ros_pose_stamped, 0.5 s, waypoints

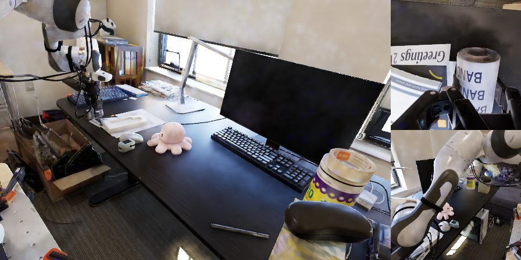R 514 521 21, 0 0 -100, 1 100 0, 43. Camera 60 -447 474, 72 54 -44, 64 -76 13
pose: {position: {x: 0.5140, y: 0.5214, z: 0.0214}, orientation: {x: 0.006, y: 1.000, z: 0.001, w: 0.002}}
gripper: {position: 0.0431}

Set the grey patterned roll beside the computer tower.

pose: {position: {x: 0.5182, y: 0.4855, z: 0.1114}, orientation: {x: 0.013, y: 1.000, z: -0.001, w: -0.002}}
gripper: {position: 0.0028}
